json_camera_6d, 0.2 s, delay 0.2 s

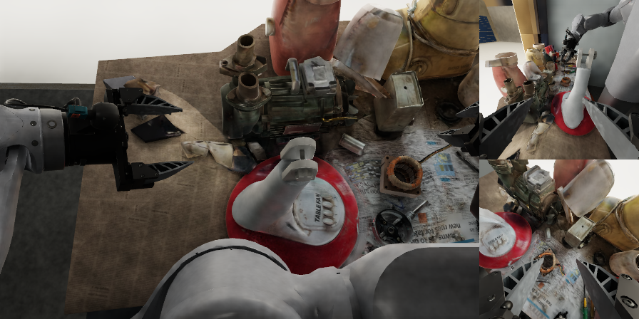R 360 -59 723, -34 -1 94, 72 -65 26, 52. L -85 -30 607, 89 -6 45, 25 90 -37, 83. Camera 838, 3 -37 -93
{"right": {"position": [0.360, -0.059, 0.723], "rotation": [-0.607, -0.761, -0.230, 0.717, -0.649, 0.256], "gripper": 0.052}, "left": {"position": [-0.085, -0.030, 0.607], "rotation": [0.382, -0.438, -0.814, 0.250, 0.897, -0.365], "gripper": 0.083}}

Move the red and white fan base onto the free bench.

{"right": {"position": [0.287, -0.038, 0.796], "rotation": [-0.635, -0.736, -0.235, 0.674, -0.677, 0.295], "gripper": 0.052}, "left": {"position": [-0.026, -0.009, 0.594], "rotation": [0.337, -0.334, -0.881, -0.044, 0.928, -0.369], "gripper": 0.083}}
